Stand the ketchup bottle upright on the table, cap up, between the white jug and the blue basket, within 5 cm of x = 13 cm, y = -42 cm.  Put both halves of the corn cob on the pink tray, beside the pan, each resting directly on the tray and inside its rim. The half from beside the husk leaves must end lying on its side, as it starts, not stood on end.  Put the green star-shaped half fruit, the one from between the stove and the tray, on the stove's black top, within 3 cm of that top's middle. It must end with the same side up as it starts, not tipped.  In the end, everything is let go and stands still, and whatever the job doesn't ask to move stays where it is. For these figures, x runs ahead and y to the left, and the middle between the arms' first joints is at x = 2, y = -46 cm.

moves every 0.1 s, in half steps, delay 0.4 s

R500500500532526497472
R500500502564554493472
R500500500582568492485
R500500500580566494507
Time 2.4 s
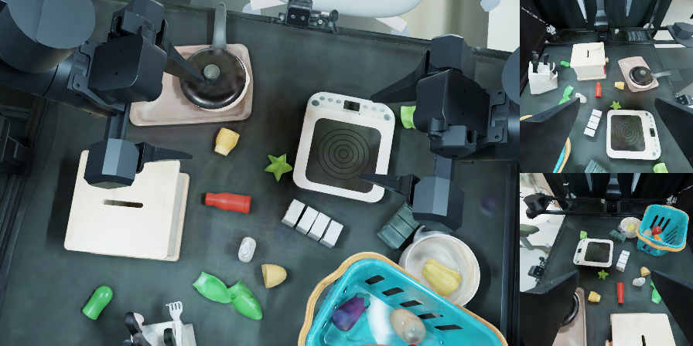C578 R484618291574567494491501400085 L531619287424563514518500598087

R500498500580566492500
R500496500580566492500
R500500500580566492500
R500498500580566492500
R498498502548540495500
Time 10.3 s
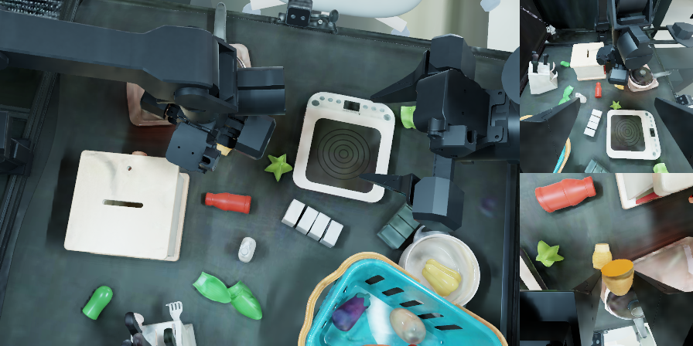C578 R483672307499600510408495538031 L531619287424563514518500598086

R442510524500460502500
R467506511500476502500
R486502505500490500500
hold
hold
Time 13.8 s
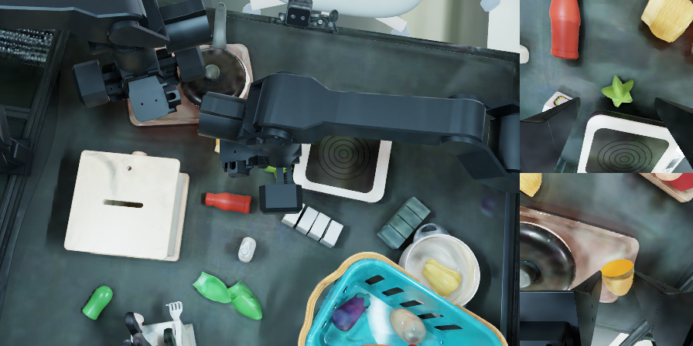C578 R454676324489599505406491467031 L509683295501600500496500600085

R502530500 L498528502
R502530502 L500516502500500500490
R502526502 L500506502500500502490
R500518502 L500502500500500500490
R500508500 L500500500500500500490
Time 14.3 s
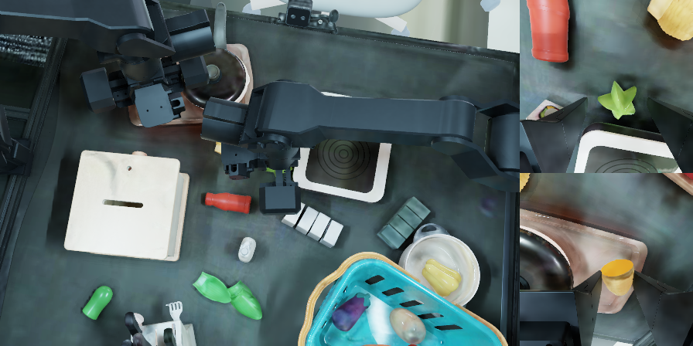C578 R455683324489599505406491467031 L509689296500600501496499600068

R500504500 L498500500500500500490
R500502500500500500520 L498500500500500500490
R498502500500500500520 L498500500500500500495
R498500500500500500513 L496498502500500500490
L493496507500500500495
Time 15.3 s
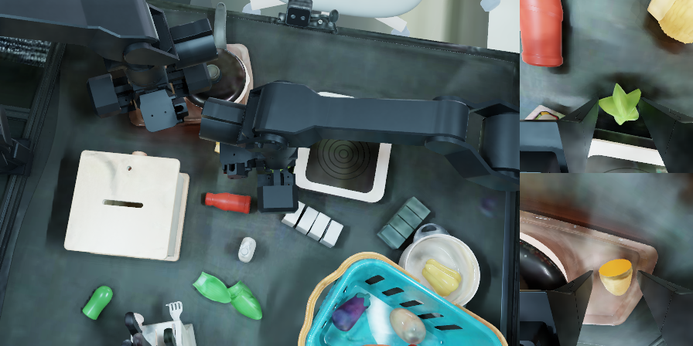C578 R455687324489599505406491467051 L508690297500600501496499600043

R504470500500500500507 L496472502
R502470498500500500507 L494472505
R502480498500500500505 L496482502
R500494500 L500494502
hold
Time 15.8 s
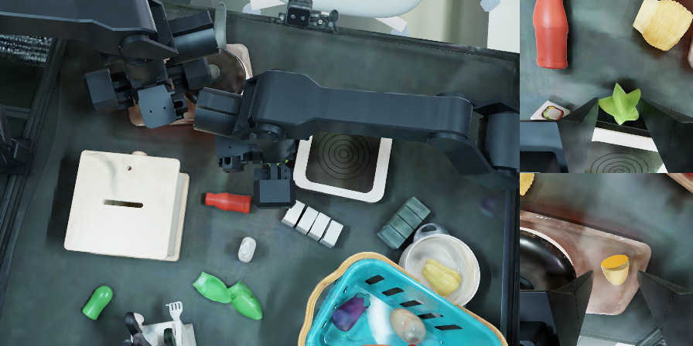C578 R456682324489599505406491468052 L507685298500600501496499600043

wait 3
L508494501500506500500
L518488498500510500500
L524486500500514500500
L526488501498514500500
L526490501498514500500
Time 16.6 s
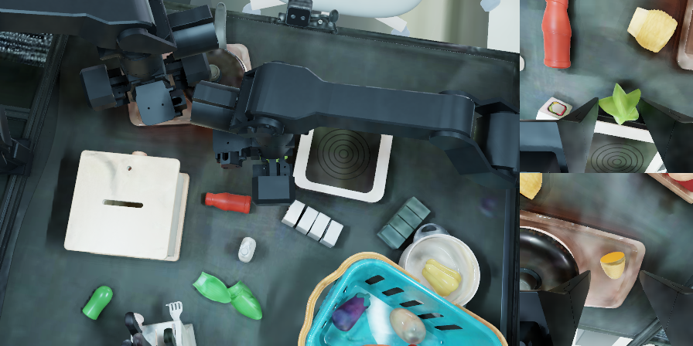C578 R456679324489599505406491468058 L506682298500600501497499600043

L528492501500512500500
L528494499500512500500
L528496501500514500500
L528496501500514500500
L528496501500514500500
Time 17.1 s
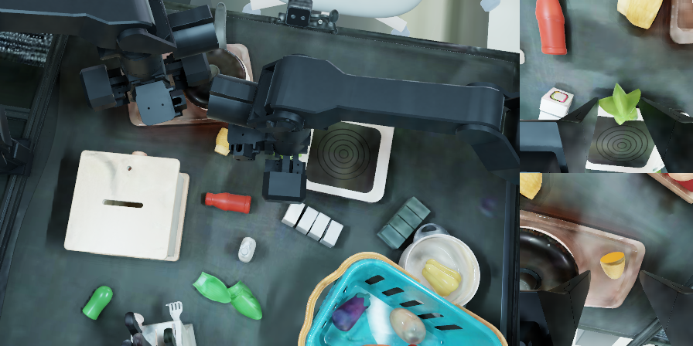C578 R456679324489599505406491468058 L512679299501600500507500600043

L528498499500512500500
L528498499500512500500
L528500501500514500500
L528500503498514500500
L528500503500514500500
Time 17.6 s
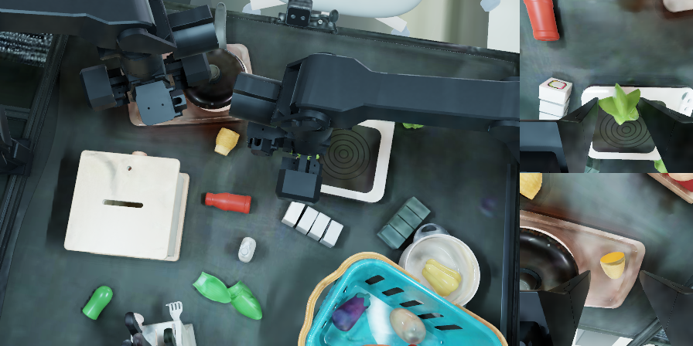C578 R456679324489599505406491468058 L519678298501600500519499598043

L528502501500514498500
L528504499500514500500
L528504499500514500500
L526506501500508500500
L526508501
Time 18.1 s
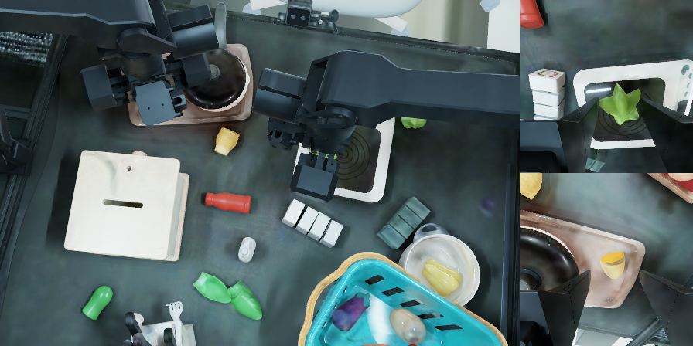C578 R456679324489599505406491468058 L527677299501600500530499595043

L524514502
L520518500
L510520501
L502520502
L500512502
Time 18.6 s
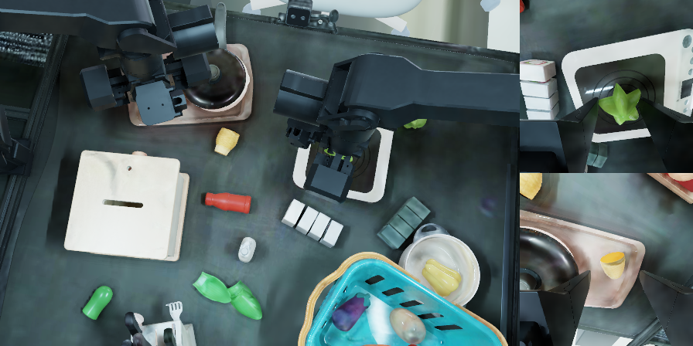C578 R456679324489599505406491468058 L533679299501600500537499593043

L502506500
L500502500500500500519
L500502500500500500519
L500500500500500500512
R500498500
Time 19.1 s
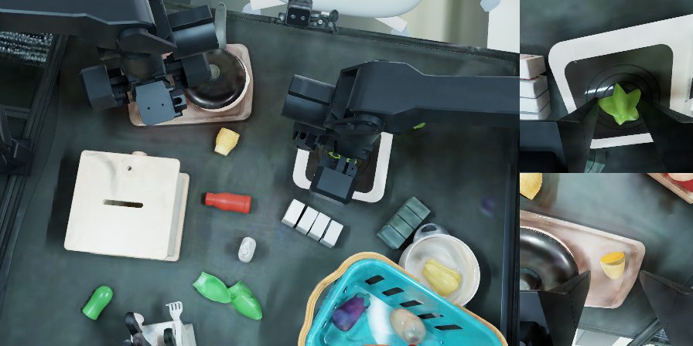C578 R456679324489599505406491468058 L535683299501600500537499593043

R500488500 L500488500
R500476500 L500476500
R500482500 L500482500
R500486498500508500500 L500482500
R500486500498516500500 L500476500
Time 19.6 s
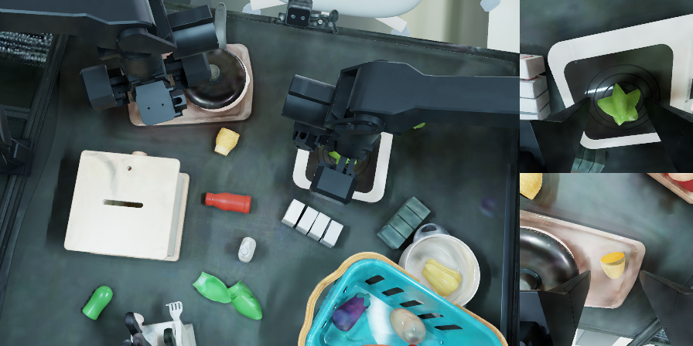C578 R456678324489599505406491468058 L535683299501600500537499593062

R500480500498530500500 L498470500500500516495
R500482500498538502500 L496468500501498532495
R500482500498540502500 L496470500502498542490
R500482500496540502500 L496470500502498540492
R500488500498524502500 L498482500502498524494
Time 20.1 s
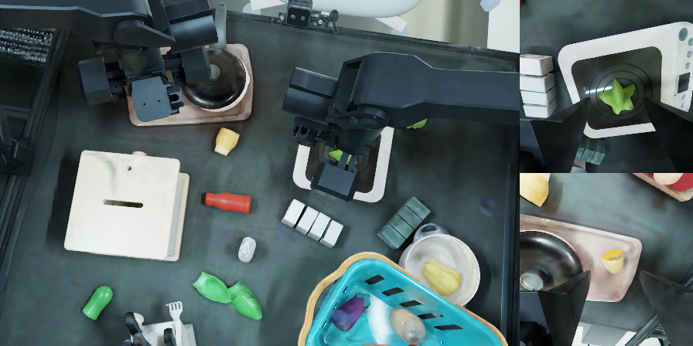C578 R456674324489599505404491475058 L535677299500600500537500593061

R498494500500508500500 L498494500501500508500
hold
hold
hold
hold
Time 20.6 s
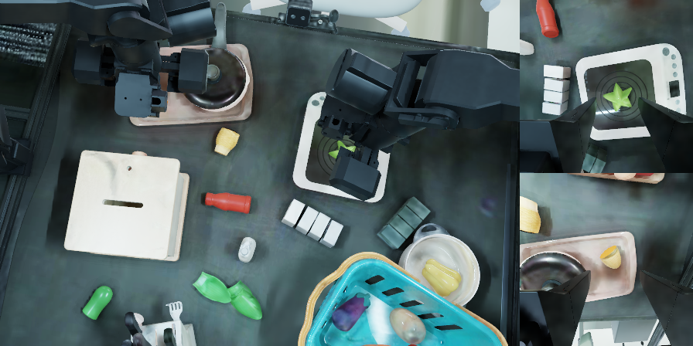C578 R456670324489599505401489503058 L535671299473596501534508594047

R519502494500504498500
R570510477495518494500
R621520449493534489500
R645528425490542485500
R634532416491540487500
R590526436493528491500
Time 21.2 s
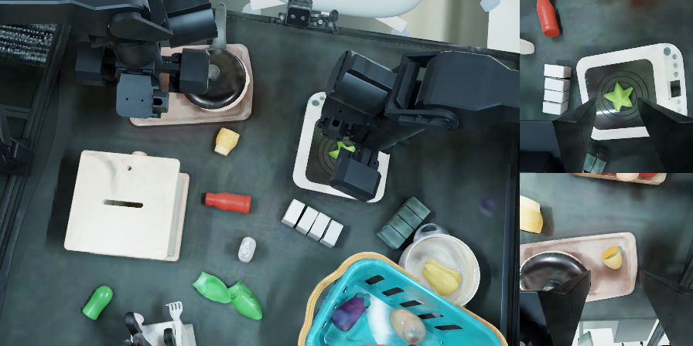C578 R459671323490599505401490505058 L535671299473596501534508594046

R537512472498512496500
R506504495
hold
hold
hold
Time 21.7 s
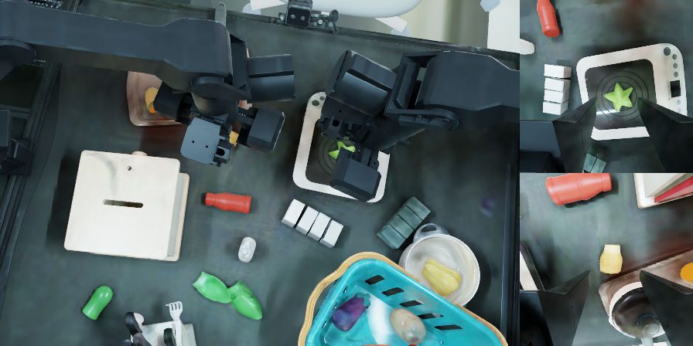C578 R487678307500600499406500533058 L534671299473596501534508594046

hold
R502512500
R502524500
R500530500500498500500
R500530500
R500530500
R500528500500498500500
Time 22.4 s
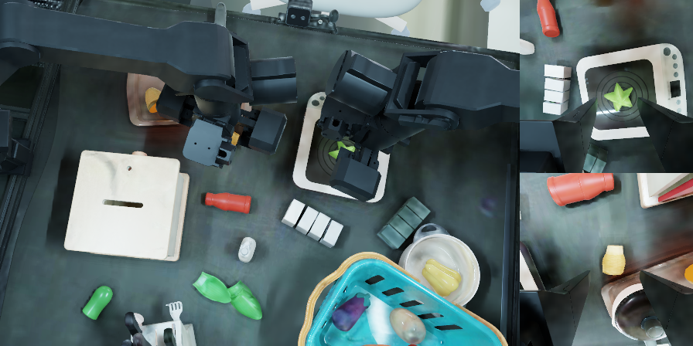C578 R487679307500600499406500534058 L534671299473596501534508594046

R500528500
R500530500500496502500
R500520500500498500495
R498508498500500500495
R498502498500500500490
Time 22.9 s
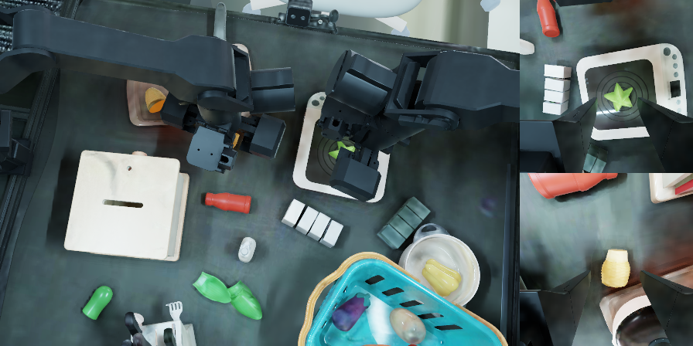C578 R487686307500600499405501532058 L534671299473596501534508594046

R500500500500500500490
R500500500500500500495
R500500500500500500490
R500486500500500500490
R500476500500500500490
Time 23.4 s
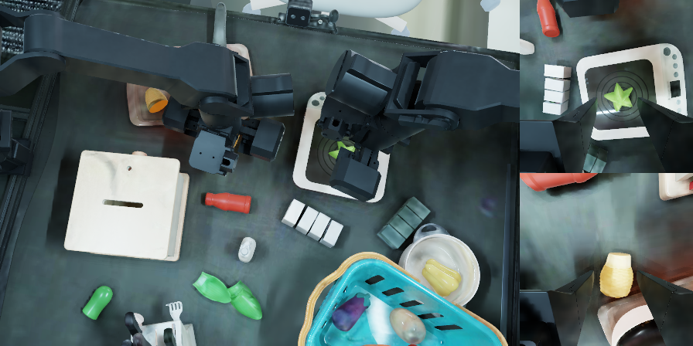C578 R487690307500600499405500531043 L534671299473596501534508594046

R500470500500500500490
R500470500500500500495
R498470500500500500490
R496470502500500500495
R493472507500484500495
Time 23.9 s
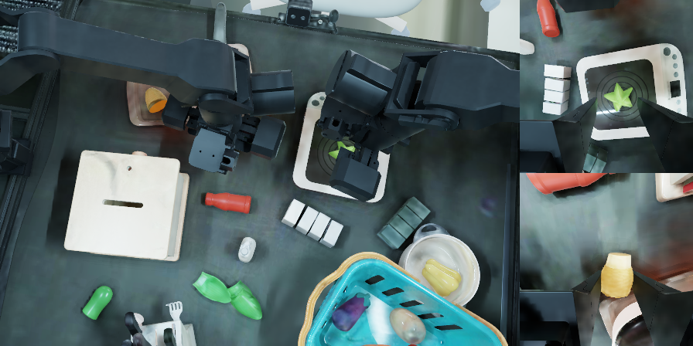C578 R487687307500600499405500531031 L534671299473596501534508594046

R491472511498470500495
R489474511498462500505
R489474509498462500500
R491474509498460500500
R491474509498460500500
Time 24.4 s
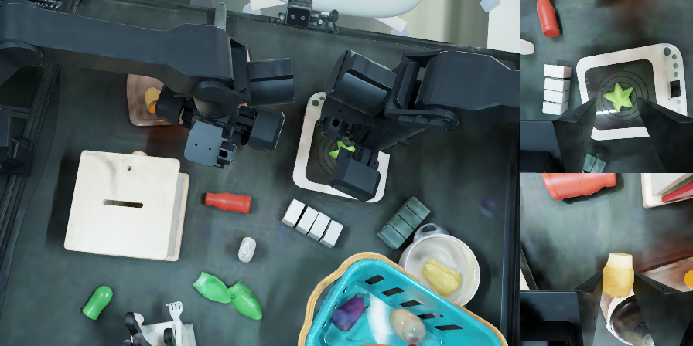C578 R486680308500600500403500525029 L534671299473596501534508594046

R491474509500476500500
R491474509500492500500
R491474509
R489474509
R493484507
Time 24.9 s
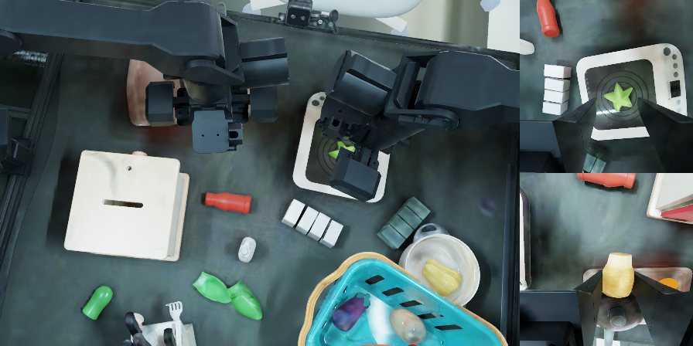C578 R484673311500600499400500492029 L534671299473596501534508594046

R498494500
hold
hold
hold
hold
